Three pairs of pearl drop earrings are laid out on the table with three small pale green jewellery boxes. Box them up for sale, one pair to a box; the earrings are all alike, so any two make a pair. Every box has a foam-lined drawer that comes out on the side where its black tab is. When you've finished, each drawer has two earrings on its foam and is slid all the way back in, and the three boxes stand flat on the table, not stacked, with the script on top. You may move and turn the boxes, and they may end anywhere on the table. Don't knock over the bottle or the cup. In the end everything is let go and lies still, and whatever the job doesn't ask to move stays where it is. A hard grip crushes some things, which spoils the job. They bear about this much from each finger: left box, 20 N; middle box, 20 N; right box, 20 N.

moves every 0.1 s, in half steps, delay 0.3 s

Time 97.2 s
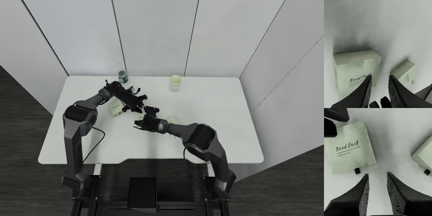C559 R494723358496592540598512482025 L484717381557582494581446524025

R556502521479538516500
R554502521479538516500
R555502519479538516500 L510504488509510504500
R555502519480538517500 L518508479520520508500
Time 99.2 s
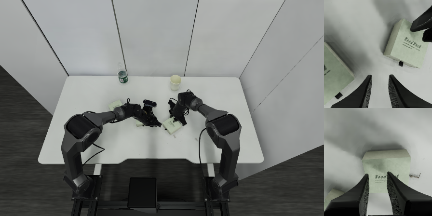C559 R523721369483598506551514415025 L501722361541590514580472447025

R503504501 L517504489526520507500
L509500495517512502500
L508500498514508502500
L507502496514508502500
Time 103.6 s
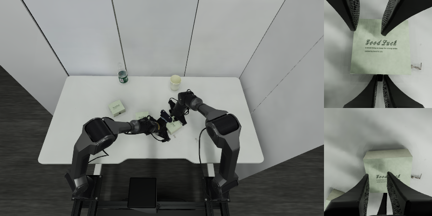C559 R523721370483598507551515415025 L516732358539587530560501420009

L490502516500532500500
L490500516500532500500
R501504502 L494500510500522500500
R503506505500496500500 L495502503500512500500
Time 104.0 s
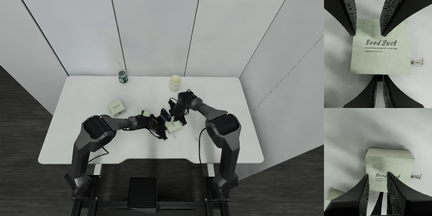C559 R523721370483598507551515415025 L515732360543587524547500412009

R502516504
R502522504
R499518503
R500516500
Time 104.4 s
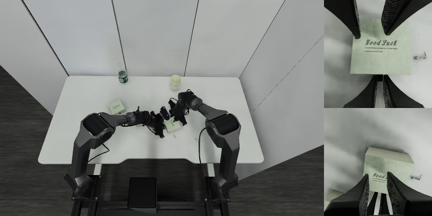C559 R524722370483598506552514416025 L514732362546587519537500407009

R501516497
R502516495
R501518493
R502522490
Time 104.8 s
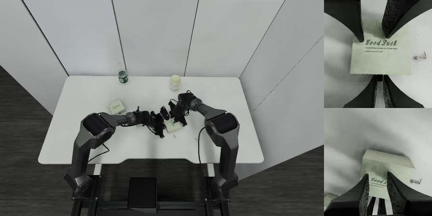C559 R524725369483598505553513416025 L514732362546587519537500407009

R502522490
R502522490
R502522490
R502522490
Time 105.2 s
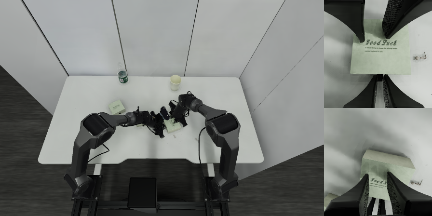C559 R524725369482598507552515416025 L514732362546587519537500407009

R502522490
R502522490
R502522490
R502522490
R502522490
R502522490 L482502491
R502522490 L465502484
R502522490 L456504480
R502522490 L457504482
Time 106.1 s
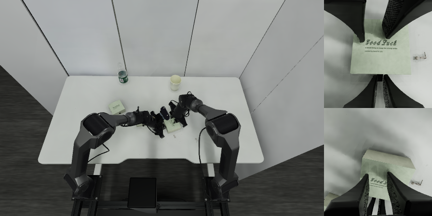C559 R524725369482598507552516416025 L513732362546587519537500407009

R502522490 L463502485
R502522490 L475502491
R502522490 L480502492
R502522490 L481502494
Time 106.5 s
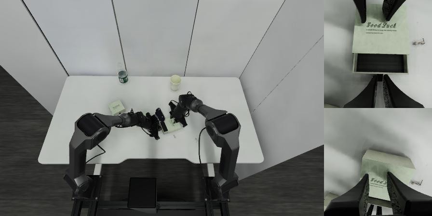C559 R524725369482598507552516416025 L507732359546587518537500407009

R502522490 L481502494
R502522490 L481502494
R502522490 L482502496
R502522490 L482504496
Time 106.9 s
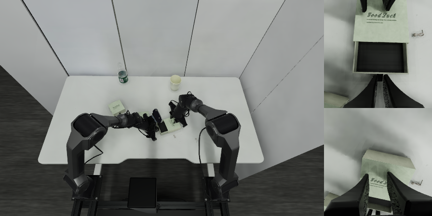C559 R524725369482598507552516416025 L503732358547587518537500407009

R502522490 L487502498
R502522490 L490502498
R502522490 L494502501
R502522490 L496502500
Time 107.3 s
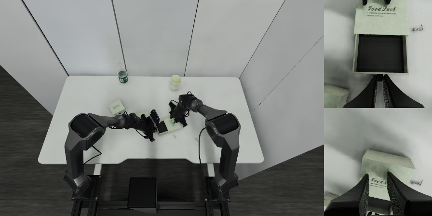C559 R524725369482598507552516416025 L501732357547586519537500407009

R502522490 L496502502
R502522490 L496502502
R502522490 L498502501
R502522490 L497502499
R502522490
R502522490
R502522490
R502522490
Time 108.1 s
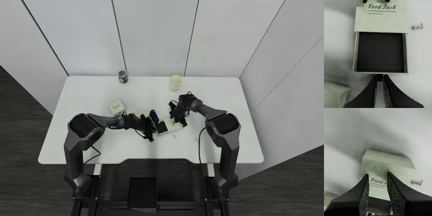C559 R524725369482598507552516416025 L500732356547587519537500407009

R499502498 L500502500500500500517
R497482506 L500502500500500500517
R506478499496490497500 L501486502500500500509
R515476490498478496500 L501468506
R527484479502466495500 L499458507
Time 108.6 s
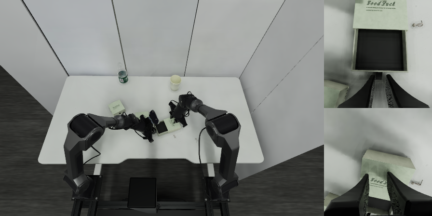C559 R524725370482598507552516416025 L499733356546587518537499407020

R534486474505456493500 L502446508
R538490469505452493500 L505456506
R541494465505450493500 L510466506
R542494467507450492500 L511474508
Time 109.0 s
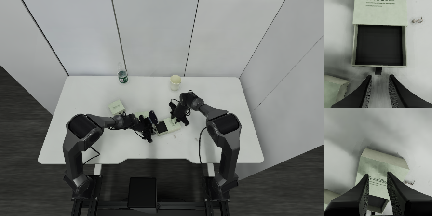C559 R526723368483598503562513423025 L498732355544588518537500407025

R542492467507450492500 L511476508504502495500
R541490470507450492500 L511476508504502495500
R541490470508450494500 L511476508504502495500
R541490470508450494500 L509480509
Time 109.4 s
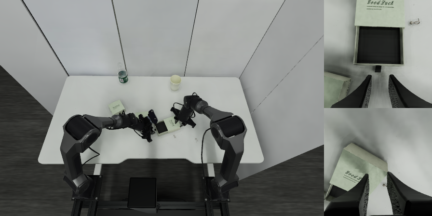C559 R532723361485599500581512442025 L498730355544588517537500407025

R541492470507448492500 L507488505
R540494473507448492500 L504494503
R540496473507450492500
R540498473508450494500
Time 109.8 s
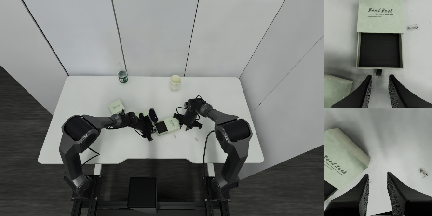C559 R540723354488599497595510469025 L499727356546587519537501407025

R538500473508450494500
R538504478508450494500
R536506479510450493500
R535508482511452494500
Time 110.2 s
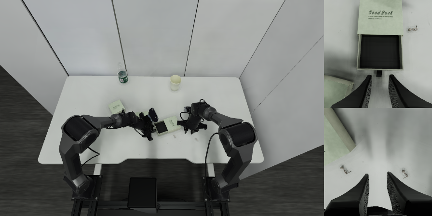C559 R547723347492600495600508496025 L499727356546587519537501407025

R530508484509458495500
R524506490509464495500
R514502497507478496500
R513500500508482498500
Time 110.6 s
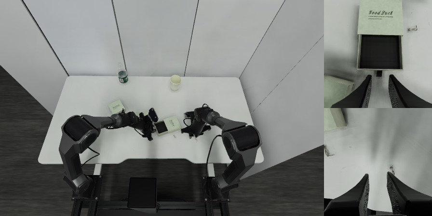C559 R553726342496600495597505522025 L499727356546587519537501407025

R511500499506482499500
R512502498508480498500
R514504497507480496500
R514504497507480496500
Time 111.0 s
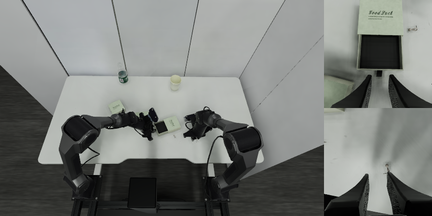C559 R555727341497600496595504532025 L499727356546587519537501407025

R512500501505484497500
R506496503506490499500
R504494507506494499500
R503494505506496499500
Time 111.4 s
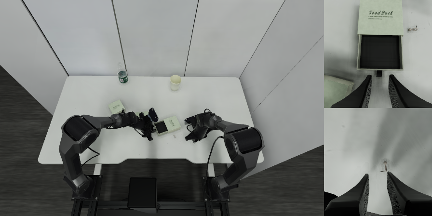C559 R557728339499600496591503541025 L499727356546587519537501407025

R501494506504498500500
R501494506
R501496506
R500498504
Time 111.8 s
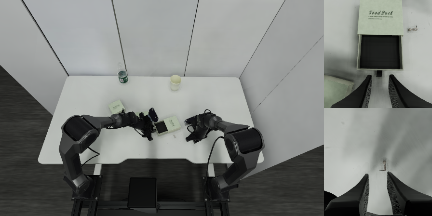C559 R558728339499600496590502544025 L499727356546587519537501407025

hold
hold
hold
hold
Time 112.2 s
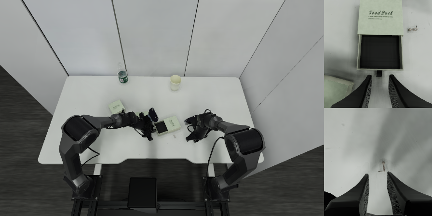C559 R558728340499600498590502544025 L499727356546587519537501407025

R502510508500492500500
R504520516500486500500
R503522519500484500500
R502526517500486500500
R501524515500490500500
R500522513500492500500
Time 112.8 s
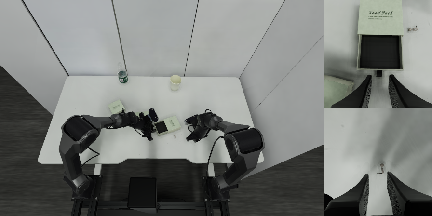C559 R558729341499600499588502548025 L499727356546587519537501407025

R499518512
R500518509
R499520507
R499522507
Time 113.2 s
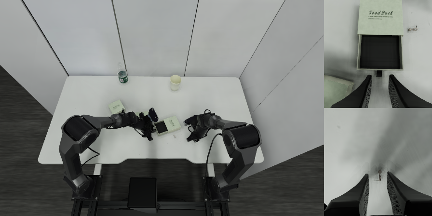C559 R559732342498600499585502553025 L499727356546587519537501407025

R500518504
R499512503
R500508500
R499508498
